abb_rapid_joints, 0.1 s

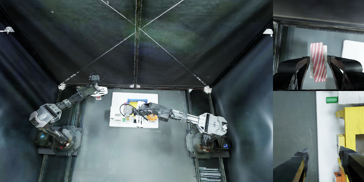R joints -18 8 -6 8 65 -16, 110 0 226, -1 39 -92, 100 -3 -2, 33. L joints 51 2 25 18 50 -57, 323 271 106, 32 5 -95, 12 -99 -1, 36. Camera -177 10 1254, 42 -2 -91, 2 -100 3
T_ROB_R: MoveAbsJ [-17.6,7.8,-6.1,8.1,65.2,-15.7], vmax, fine, tool0;
T_ROB_R: g_MoveTo 32.9;
T_ROB_L: MoveAbsJ [51.1,1.9,25.0,18.4,50.4,-56.5], vmax, fine, tool0;
T_ROB_L: g_MoveTo 35.9;

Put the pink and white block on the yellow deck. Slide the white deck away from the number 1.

T_ROB_R: MoveAbsJ [-16.1,-5.8,5.1,6.2,68.9,-11.9], vmax, fine, tool0;
T_ROB_R: g_MoveTo 31.4;
T_ROB_L: MoveAbsJ [43.1,-3.4,21.2,12.7,57.5,-40.7], vmax, fine, tool0;
T_ROB_L: g_MoveTo 0.0;
